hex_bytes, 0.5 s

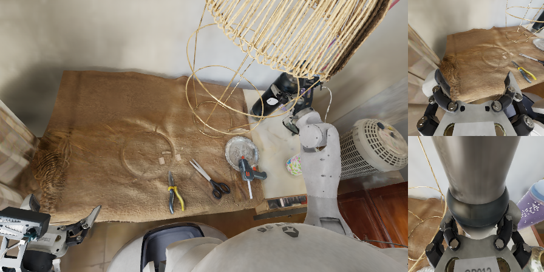R 474 506 543, -25 17 95, 97 0 26, 93. L -153 535 85, 13 23 96, 99 -2 -13, 126. Camera 701, 26 85 46, 96 -29 0

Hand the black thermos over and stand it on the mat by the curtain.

9387FD7D47EB7E3807979800800800800800800000
